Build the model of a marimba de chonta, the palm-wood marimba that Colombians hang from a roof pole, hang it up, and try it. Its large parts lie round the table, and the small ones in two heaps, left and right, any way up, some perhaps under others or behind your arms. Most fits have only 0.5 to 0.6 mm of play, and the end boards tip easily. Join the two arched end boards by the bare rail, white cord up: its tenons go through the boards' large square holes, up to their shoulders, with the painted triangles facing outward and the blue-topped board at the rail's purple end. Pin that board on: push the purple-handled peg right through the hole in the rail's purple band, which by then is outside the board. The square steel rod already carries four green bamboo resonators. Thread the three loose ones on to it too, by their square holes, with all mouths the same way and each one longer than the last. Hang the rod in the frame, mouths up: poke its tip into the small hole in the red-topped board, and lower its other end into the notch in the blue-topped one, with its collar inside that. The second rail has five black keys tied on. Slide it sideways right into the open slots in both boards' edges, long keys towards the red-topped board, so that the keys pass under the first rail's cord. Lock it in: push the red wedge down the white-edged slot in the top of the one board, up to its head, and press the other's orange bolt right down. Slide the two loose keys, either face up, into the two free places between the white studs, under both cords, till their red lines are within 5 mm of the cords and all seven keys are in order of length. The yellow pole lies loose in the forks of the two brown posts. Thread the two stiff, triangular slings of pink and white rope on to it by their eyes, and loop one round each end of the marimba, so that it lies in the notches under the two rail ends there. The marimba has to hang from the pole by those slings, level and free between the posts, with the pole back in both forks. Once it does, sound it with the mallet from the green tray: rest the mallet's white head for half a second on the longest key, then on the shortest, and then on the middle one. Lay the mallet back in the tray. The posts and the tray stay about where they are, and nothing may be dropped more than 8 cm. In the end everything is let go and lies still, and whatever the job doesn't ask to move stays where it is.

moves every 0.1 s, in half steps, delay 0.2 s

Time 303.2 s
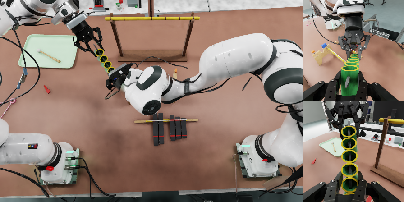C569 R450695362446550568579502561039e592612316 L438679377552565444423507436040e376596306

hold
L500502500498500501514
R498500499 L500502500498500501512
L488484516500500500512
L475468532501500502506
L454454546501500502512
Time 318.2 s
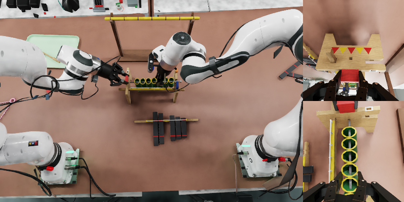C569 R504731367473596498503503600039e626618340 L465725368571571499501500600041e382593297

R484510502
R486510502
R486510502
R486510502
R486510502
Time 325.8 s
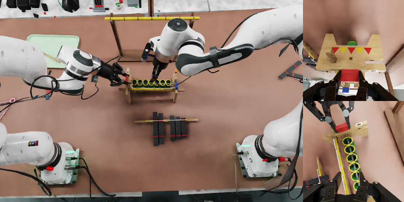C569 R500712365478597493535514593045e625613336 L465725367571571499501500600041e382593297

R522478473486584485491e475440424
R524482473489586489491e481434414
R528486472494588491500
R529490469498590494500
R531494469503590497500
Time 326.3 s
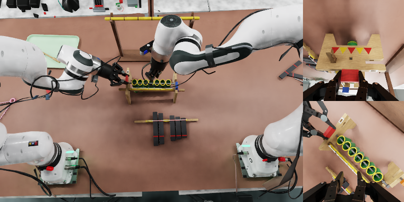C569 R501708359484598491578518559036e621607327 L465725367571571499501500600041e382593297

R535498468504590499500
R537500469506592498500
R539500469506592498500
R539498469506592498500
R541494466506592500500
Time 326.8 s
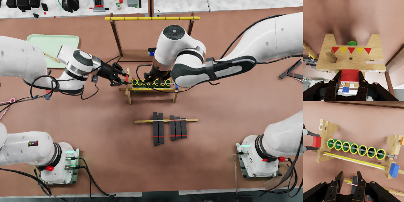C569 R503708351483599499598517508036e619598314 L465725367571571499501500600041e382593297

R541494466506592500500
R542494464508592500500
R543494461509592502500
R542496457507594502500
R542498457507594502500
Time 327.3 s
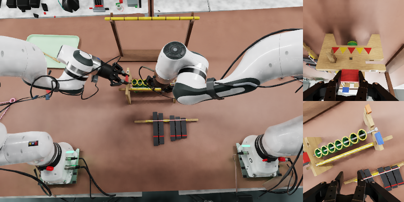C569 R506709341488599507588514454036e617593300 L465725367571571499501500600041e382593297

R544506455507592502500
R545514451507592502500
R549526445504590501500
R550536441506590500500
R549556445506582498500
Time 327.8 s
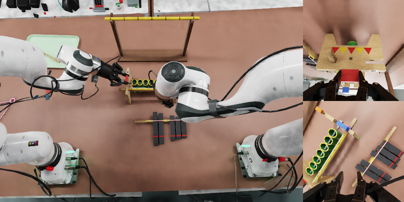C569 R510711329495599513548514413036e616591290 L465725367571571499501500600041e382593297

R553570450492566502500
R541556474494542500500
R522536496496528501500
R505516505499520502500e484502473
R496506499499518504500e484502465
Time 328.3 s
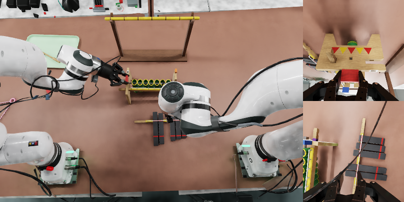C569 R518721319502599512517512402036e614591287 L465725367571571499501500600041e382593297

R491500496501518504500e483500453
R488494493506518507500e481500431
R490492492508520508500e485500413
R492524486508526508500e459514379
R494558479509530510500e433528352
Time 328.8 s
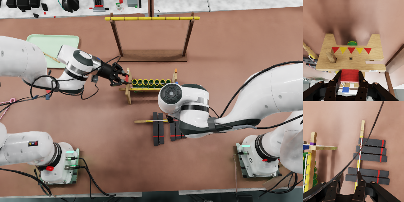C569 R519723320505599514515513402036e611592284 L465725368571571499501500600041e382593297

R496582478509530510500e414542337
R493600483509526512500e401554326
R488598495514520515500e403560325
R482586511517512516500e412564335
R478554527517508518500e437552368
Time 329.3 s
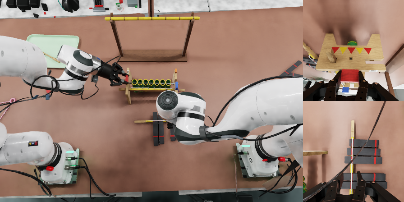C569 R521735312510599509505509401036e603595275 L465725368571571499501500600041e382593297

R481526538516504514500
R491506536509502510500
R494492531501502510500
R492484525495504512500
R493482519494504510500
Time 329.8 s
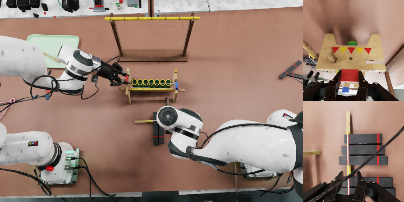C569 R519744313507598519503519402036e593602257 L465725368571571499501500600041e382593297

R496488509494502508500
R499492496495500505500
R501496489
R503500489
R508502492
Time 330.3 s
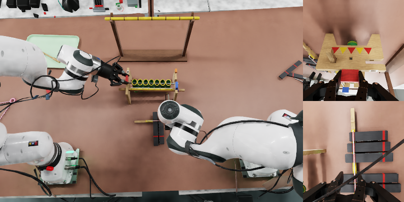C569 R518742316503598517501517402036e594602258 L465725368571571499501500600041e382593297

R507504496
R506504500
R502502501
hold
hold
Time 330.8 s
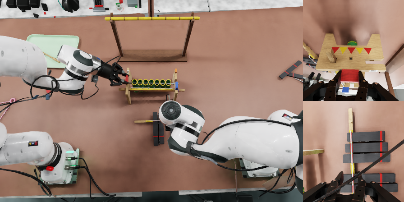C569 R519742315503599517501517401036e594601258 L465725368571571499501500600041e382593297

hold
R499516502
R499532502499500498500
R499548504
R499560511503502495500e447546471
R499562519507502494500e443552466
R499560525509500494500
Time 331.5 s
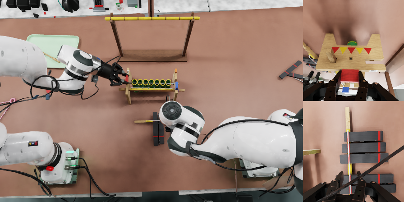C569 R519746313502599514501514401036e593603258 L465725368571571499501500600041e382593297

R494550524509500494500
R489544522507500494494
R489538520505500497494
R486532518503500497494
R490532517e465536485
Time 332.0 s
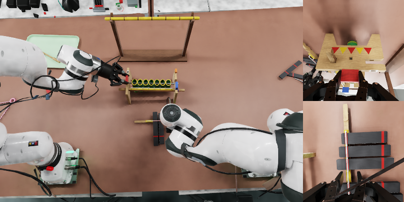C569 R520752315503599516501516401031e588607255 L465725368571571499501500600041e382593297

R490532517e467536484
R490534517
R490536517505500495500
R492532515505500497500
R492526515
